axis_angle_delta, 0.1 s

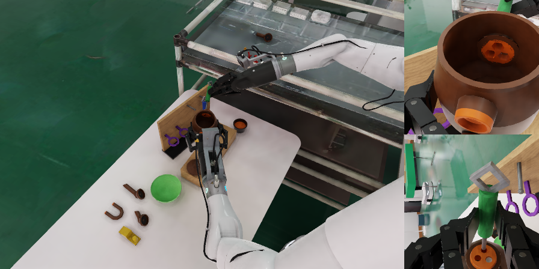R 572 -58 258, 64 66 -38, -13 -40 -91, 16. L 522 33 219, 74 -67 -10, -67 -74 -1, 86. Camera 135 486 928, 40 -46 -79, -75 -66 0

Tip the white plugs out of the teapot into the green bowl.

right position: -0.4 -0.5 -0.1; rotation: -0.62 -0.20 -0.76 0.3; gripper: 0.1
left position: 0.0 0.0 0.0; rotation: -0.45 -0.87 -0.23 0.1; gripper: 8.1
